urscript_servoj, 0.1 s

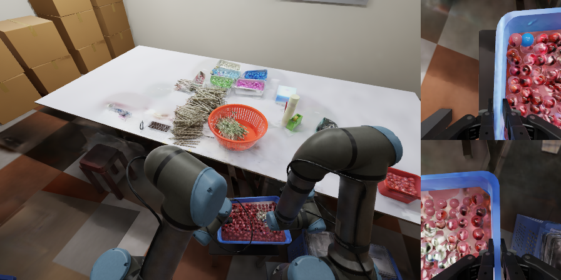R joints -82 -124 -151 9 90 5, 338 -393 570, 9 0 -100, 4 -100 0, 11. L joints -127 -127 -136 -1 96 -39, 280 -38 565, 17 1 -99, 3 -100 -1, 16. Camera -109 -2 1603, 70 2 -72, 4 -100 0
servoj([-1.4351, -2.1693, -2.6352, 0.1581, 1.5787, 0.0915]) # right
rq_move(223) # right
servoj([-2.2198, -2.2085, -2.3783, -0.0233, 1.6771, -0.6766]) # left
rq_move(207) # left

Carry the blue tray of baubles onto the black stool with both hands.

servoj([-1.4237, -2.2469, -2.6198, 0.2178, 1.5755, 0.1046]) # right
rq_move(255) # right
servoj([-2.2078, -2.2590, -2.3726, 0.0228, 1.6766, -0.6657]) # left
rq_move(255) # left
